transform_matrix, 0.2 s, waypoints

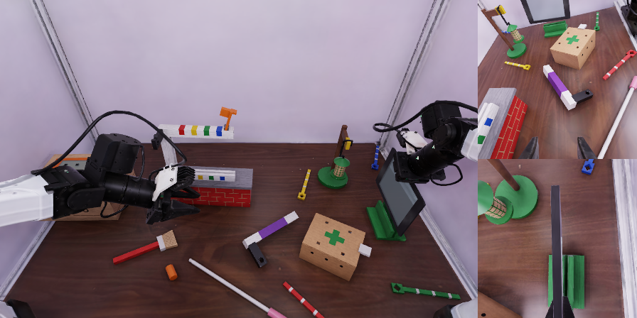R 365 -425 169, 47 0 -88, -3 -100 -2, 4. L 237 91 213, 19 -85 -49, -96 -7 -25, 33. Camera -158 -20 663, 77 2 -64, 2 -100 -1
right matrix: 0.881 -0.029 0.473 0.365 -0.035 -0.999 0.002 -0.425 0.473 -0.018 -0.881 0.169; gripper: 0.004
left matrix: -0.181 -0.964 0.194 0.237 -0.518 -0.074 -0.852 0.091 0.836 -0.254 -0.486 0.213; gripper: 0.033

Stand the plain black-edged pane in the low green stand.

right matrix: 0.907 -0.058 0.417 0.357 -0.053 -0.998 -0.023 -0.430 0.418 -0.002 -0.908 0.152; gripper: 0.000
left matrix: -0.181 -0.964 0.195 0.237 -0.517 -0.075 -0.853 0.091 0.836 -0.256 -0.485 0.213
